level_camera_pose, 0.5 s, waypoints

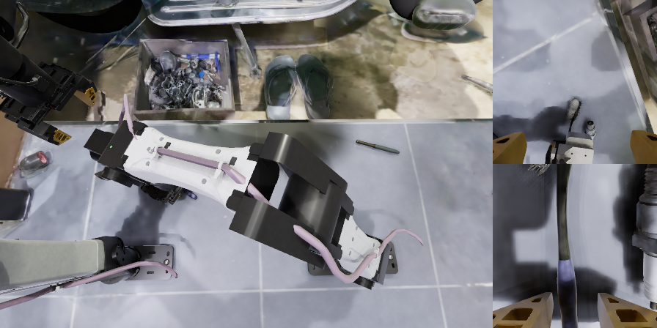R -149 555 108, 4 100 -1, 56 -2 83, 29. L -315 403 208, 0 100 -2, 40 2 91, 68. Camera 568, 2 96 28, 100 -2 0
R463639277504600499556498583029 L421601302500600498540502591068

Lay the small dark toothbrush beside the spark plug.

R466620274479597514556500583066 L421601302500600498540502592069
